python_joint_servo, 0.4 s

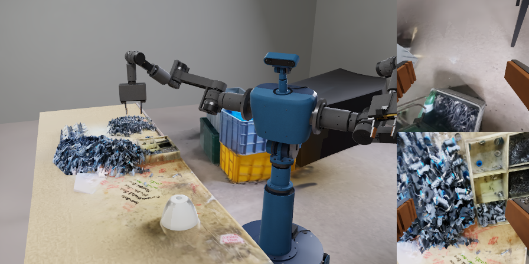R joints 48 19 -60 -99 -126 -58, 326 -715 228, 0 0 -100, -68 73 0, 68. L joints -81 11 -112 -106 113 -6, 372 487 361, 67 0 -74, -38 -86 -35, 68. Base. Camera 1739 636 815, -78 -52 -34, -55 83 0
right.servo_j([0.844, 0.325, -1.040, -1.726, -2.201, -1.009])
right.gripper.move(0.068)
left.servo_j([-1.418, 0.200, -1.953, -1.852, 1.970, -0.099])
left.gripper.move(0.068)
base.move(0.000, 0.000, 0.000)

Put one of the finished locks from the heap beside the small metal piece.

base.move(0.008, -0.002, 0.016)
